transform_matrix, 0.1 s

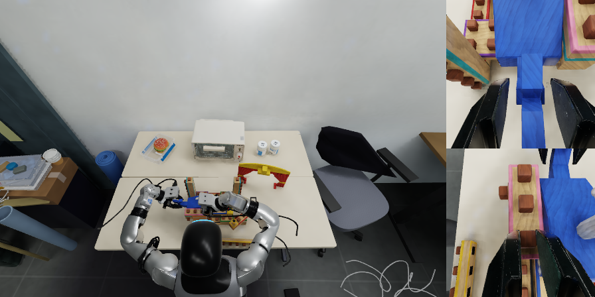R 254 34 143, 2 71 -70, 100 -2 0, 13. L 303 141 115, -2 -71 -70, -100 4 0, 35. Camera -111 -44 1030, 63 -2 -78, -2 -100 1
right matrix: 0.016 1.000 0.016 0.254 0.703 -0.022 0.711 0.034 0.711 0.000 -0.703 0.143; gripper: 0.013
left matrix: -0.030 -0.999 -0.024 0.303 -0.704 0.038 -0.709 0.141 0.710 -0.004 -0.704 0.115; gripper: 0.035

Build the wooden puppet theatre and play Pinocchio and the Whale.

right matrix: 0.064 0.998 -0.010 0.249 0.744 -0.041 0.667 0.026 0.665 -0.051 -0.745 0.124; gripper: 0.000
left matrix: -0.018 -1.000 -0.010 0.302 -0.706 0.020 -0.708 0.155 0.708 -0.005 -0.706 0.136; gripper: 0.036
